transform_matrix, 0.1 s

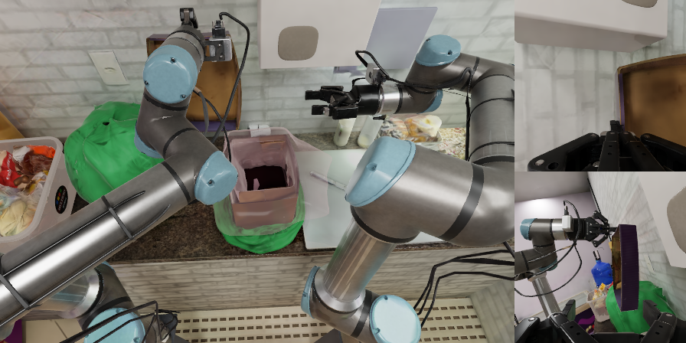R 477 -153 445, 0 100 0, 94 0 -34, 87. L 575 112 576, 94 0 -35, -35 0 -94, 1. Camera -91 -1 981, 56 -2 -83, -5 -100 0
right matrix: 0.344 0.939 -0.003 0.477 0.005 0.001 1.000 -0.153 0.939 -0.344 -0.004 0.445; gripper: 0.087
left matrix: -0.001 -0.354 0.935 0.575 -1.000 0.002 0.000 0.112 -0.002 -0.935 -0.354 0.576; gripper: 0.001

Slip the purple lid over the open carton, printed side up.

right matrix: 0.344 0.939 -0.002 0.477 0.003 0.002 1.000 -0.153 0.939 -0.344 -0.002 0.445
left matrix: -0.004 -0.364 0.932 0.522 -1.000 0.020 0.003 0.015 -0.020 -0.931 -0.364 0.571; gripper: 0.000
